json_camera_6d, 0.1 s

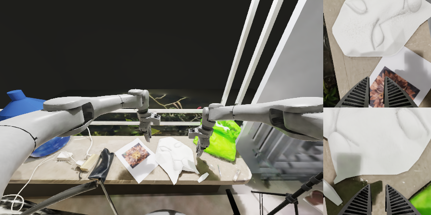R 254 321 781, -4 86 51, 13 -50 86, 29. L -88 220 785, 7 84 53, -19 54 -82, 30. Base. Camera 731, 0 -86 -50
{"right": {"position": [0.254, 0.321, 0.781], "rotation": [-0.991, -0.102, 0.087, 0.127, -0.498, 0.858], "gripper": 0.029}, "left": {"position": [-0.088, 0.220, 0.785], "rotation": [0.979, 0.041, -0.200, -0.190, 0.538, -0.821], "gripper": 0.030}, "base": [0.000, 0.000, 0.000]}

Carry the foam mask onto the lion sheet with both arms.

{"right": {"position": [0.254, 0.321, 0.781], "rotation": [-0.991, -0.102, 0.087, 0.127, -0.498, 0.858], "gripper": 0.030}, "left": {"position": [-0.085, 0.229, 0.788], "rotation": [0.979, 0.042, -0.199, -0.190, 0.538, -0.821], "gripper": 0.030}, "base": [0.000, 0.000, 0.000]}
